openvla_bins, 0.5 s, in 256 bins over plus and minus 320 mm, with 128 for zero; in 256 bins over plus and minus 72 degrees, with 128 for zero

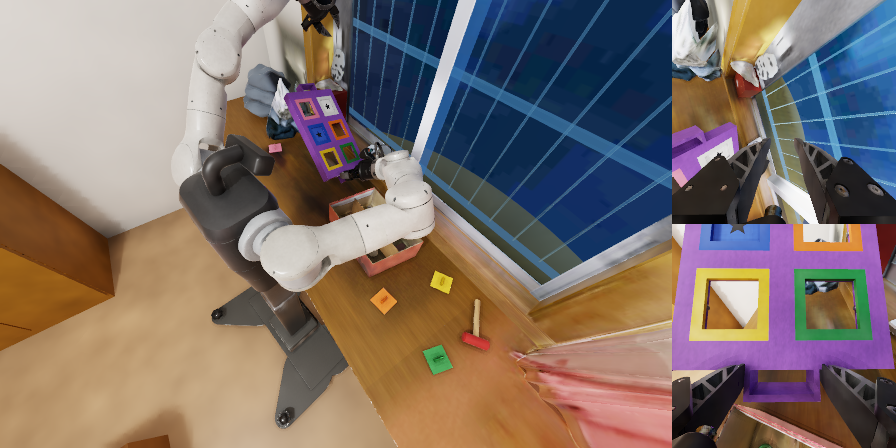R 47 -207 1020, -68 -8 73, 69 -39 60, 76. L -8 -672 857, 48 2 87, 76 -50 -41, 32. Camera 913, 0 -58 -82

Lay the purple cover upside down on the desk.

135 142 117 146 121 133 109 128 128 128 128 128 128 97
